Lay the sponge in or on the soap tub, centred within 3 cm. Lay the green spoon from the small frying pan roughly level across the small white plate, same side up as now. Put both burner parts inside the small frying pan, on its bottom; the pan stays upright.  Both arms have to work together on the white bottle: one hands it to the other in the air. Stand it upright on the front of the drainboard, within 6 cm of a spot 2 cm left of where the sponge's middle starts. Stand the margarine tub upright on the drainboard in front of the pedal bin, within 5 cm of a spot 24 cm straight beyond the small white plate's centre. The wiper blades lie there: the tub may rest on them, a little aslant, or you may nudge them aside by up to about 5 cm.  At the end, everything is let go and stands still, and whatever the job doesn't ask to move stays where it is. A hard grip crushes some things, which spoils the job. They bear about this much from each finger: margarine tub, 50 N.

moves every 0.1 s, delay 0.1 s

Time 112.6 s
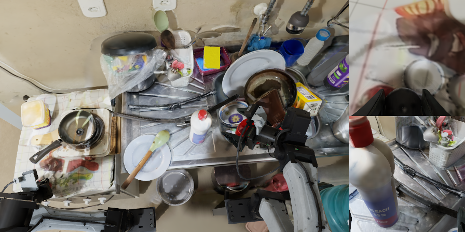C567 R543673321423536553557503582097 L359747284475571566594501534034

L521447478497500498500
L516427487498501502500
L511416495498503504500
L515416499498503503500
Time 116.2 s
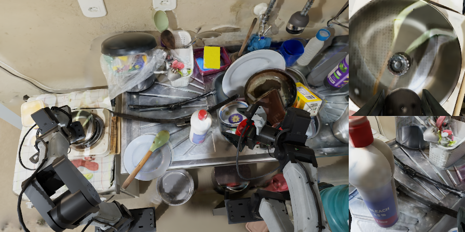C567 R543673321423536553557503582097 L401710327485589544594498535034

L491477516509501505500
L491477516509501505500
L491476516509501505500
L492478515508501505500
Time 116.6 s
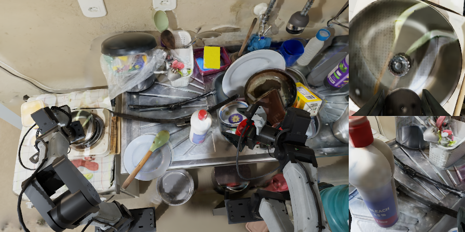C567 R543673321423536553557503582097 L400709327484588545593499535034

L495482511507501504500
L498487507505501502500
L500490503503501501500
L501491502
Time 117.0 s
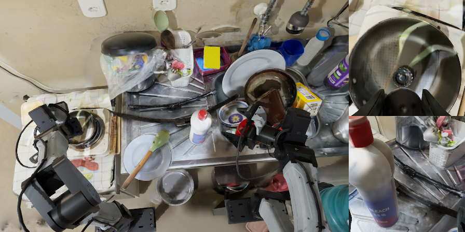C567 R543673321423536553557503582097 L398707330482586548594500535034

L501492502
L501495501
hold
L502502499
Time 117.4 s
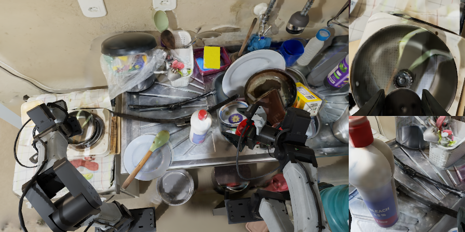C567 R543673321423536553557503582097 L398704331481584551594500535034

L502502498
L501502498
L501502498
L501502498
L501502498
L501502498
L501502498
L501502499
L501502498
L501502499
L500505502
L498507505
L495515514
L491523523
L487532531
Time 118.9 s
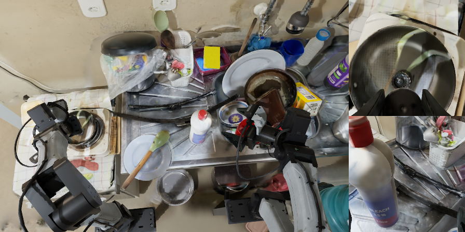C567 R543673321423536553557503582097 L398705332482584551594500534034

L484535533
L486525525
L487522521502498502500
L488522518502498503500
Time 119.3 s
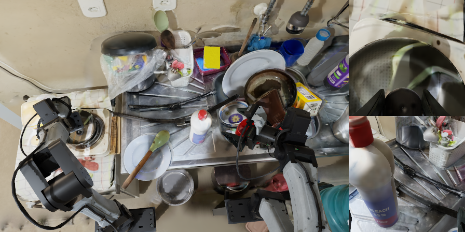C567 R543673321423536553557503582097 L396714339484586549595499533034

L489523517502498502500
L490525513501497502500
L491523510501497502500
L491520509501497502500
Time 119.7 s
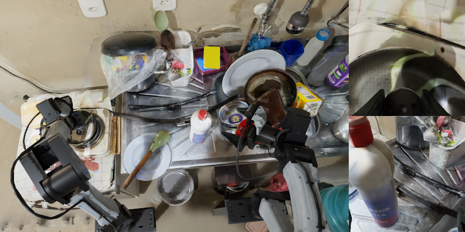C567 R543673321423536553557503582097 L395718342484585550595499532034

L492520507500498502500
L493520505
L493520504
L494520503
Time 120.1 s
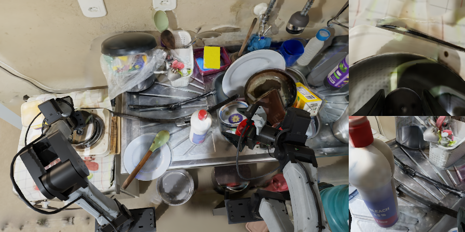C567 R543673321423536553557503582097 L394721344484584551595499533034

L494518503
L495518502
L495519501
L496518500
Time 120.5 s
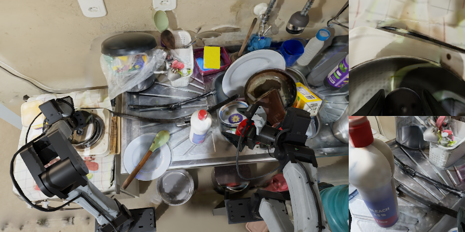C567 R543673321423536553557503582097 L394722344483584552595499533034

L496517499
L496516499498498501500
L497516499498498501500
L497516498498498501514
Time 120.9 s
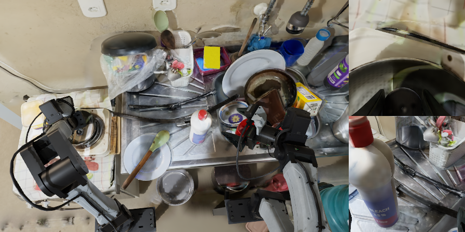C567 R543673321423536553557503582097 L394723345483584552595499533034

L497516498498498501512
L498515498498498500507
L499510498
L500505498
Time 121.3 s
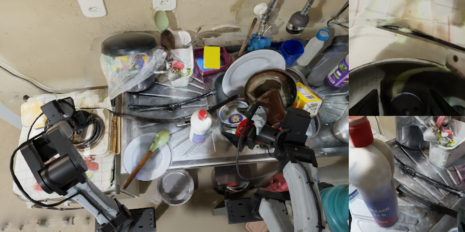C567 R543673321423536553557503582097 L393725345482584551594500533046

L500502498
L501501498
L501502498
L502502498
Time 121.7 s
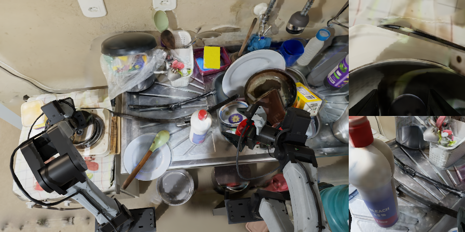C567 R543673321423536553557503582097 L393726345482584551594500534046

L501501498
L501501498
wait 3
L500496499
L500492499
L501480497
L501468496
L495452496501500503500
